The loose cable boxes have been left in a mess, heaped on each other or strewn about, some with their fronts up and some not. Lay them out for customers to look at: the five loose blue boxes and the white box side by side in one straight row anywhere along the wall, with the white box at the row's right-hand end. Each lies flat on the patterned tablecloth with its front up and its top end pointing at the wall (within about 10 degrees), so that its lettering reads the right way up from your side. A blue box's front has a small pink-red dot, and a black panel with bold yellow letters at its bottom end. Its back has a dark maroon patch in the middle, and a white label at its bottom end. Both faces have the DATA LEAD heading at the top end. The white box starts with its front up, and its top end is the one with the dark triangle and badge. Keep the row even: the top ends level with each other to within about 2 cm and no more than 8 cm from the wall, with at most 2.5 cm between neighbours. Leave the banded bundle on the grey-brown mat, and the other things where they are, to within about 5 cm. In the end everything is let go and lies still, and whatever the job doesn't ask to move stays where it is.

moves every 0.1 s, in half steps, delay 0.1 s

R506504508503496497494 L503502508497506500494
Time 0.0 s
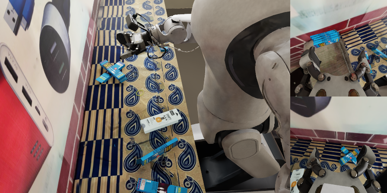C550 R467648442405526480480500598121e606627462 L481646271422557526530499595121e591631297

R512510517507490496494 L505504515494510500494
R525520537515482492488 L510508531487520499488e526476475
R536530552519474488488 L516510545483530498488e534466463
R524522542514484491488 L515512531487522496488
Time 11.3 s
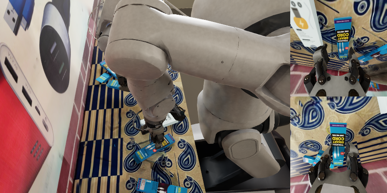C550 R480687423522597494477500403040e493564470 L506691360499600502547502412062e497555331

R483506457501486501500
R481508441500482500500
R473508426500476500500e485510410
R485506451499484499500e490502434
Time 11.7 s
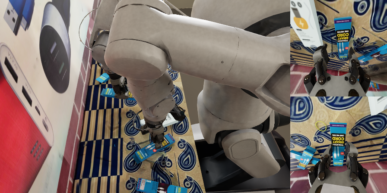C550 R476688412522597498488500401040e489565458 L506691360499600502547502412062e497555331

R486506459500486500500
R487506461500486500500
R486504454499486501500
R490504461500488500500
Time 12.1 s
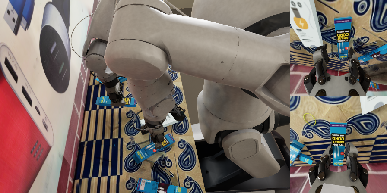C550 R472689404522597500498500400040e488566446 L506691360499600502547502412062e497555331

R490504466500490500500e501504455
R495504473500492500500e503500459
R497504483
R497502483500496500500
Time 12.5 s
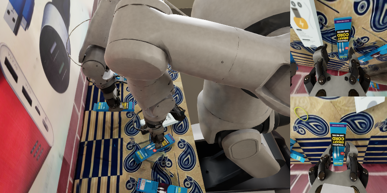C550 R470689399522597502504501400040e489567439 L506691360499600502547502412062e497555331

R497502483499496499500
R498504485499494499500
R497504486e505498474
R499504486500496500500e505498472
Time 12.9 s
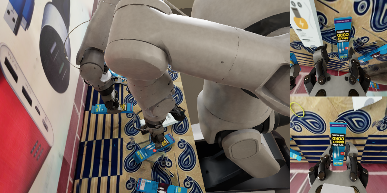C550 R469689396523597502507500400040e489568436 L506691360499600502547502412062e497555331

R498502493
R498500496
hold
hold
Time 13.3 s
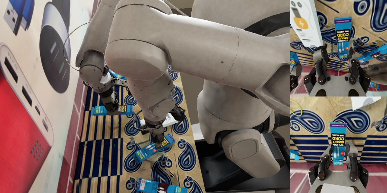C550 R469690395523597502508501400040e489568433 L506691360499600502547502412062e497555331

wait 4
R501512499 L504500493
R503524497 L509500487
R506534497 L511510483499498499500
R506538500 L508518486
R503530500 L505526491
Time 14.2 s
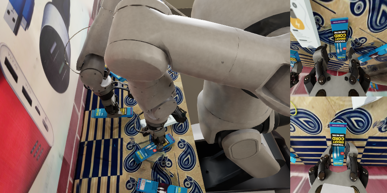C550 R469694394522597502508500400040e489571432 L507692358499600501548502412062e497556331

R504520501 L504528496
R503510500500500500514 L501522499
R501506501500500500509e502496489 L503514500
R500502500500500500506e502496489 L503508500500500500494
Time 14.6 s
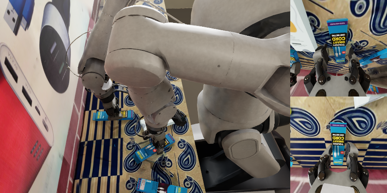C550 R469697394523597502508500400046e490574431 L507696358499600501548501412062e496560331

L503504500500500500494
L501502499500500500488
L500502500500500500488
L501502499500500500488
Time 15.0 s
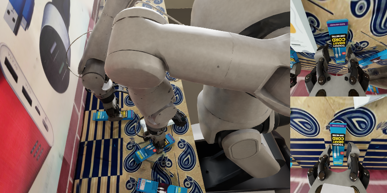C550 R469697394523597502508500400049e490574430 L508697358499600501548502412051e496560331

L501502499500500500488
L503502500500500500488
L503500500500500500488
L503500500500500500488
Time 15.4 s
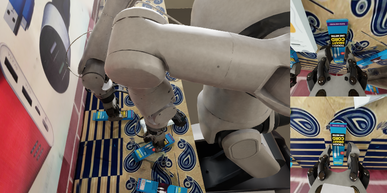C550 R469697394523597502508500400049e490574430 L507697358499600501548502412040e496560331

L503500500500500500494
L503502500500500500494
R500494500 L503502500500500500494
R500486500 L503500500500500500504
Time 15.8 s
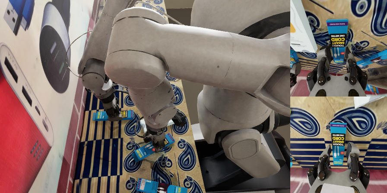C550 R469697394523597502508500400049e490573430 L507697358499600501548502412039e496560331

R501470501
R500458503
R493462529500512503513 L501494499e503490508
R488470551500520506513 L501486499e503482508
